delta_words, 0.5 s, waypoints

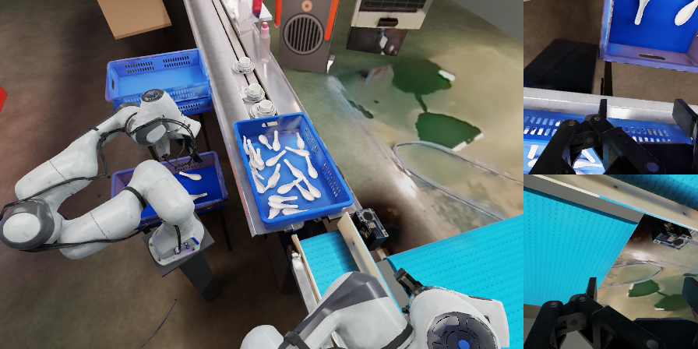R 370 646 127, 42 85 31, -59 0 80, 88. L -265 854 718, 21 97 11, -42 -1 91, 71. Camera 1051, 0 81 59, 100 0 0

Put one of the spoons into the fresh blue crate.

L left 41 down 104 away 11 cw 6 tipleft 3 close 6
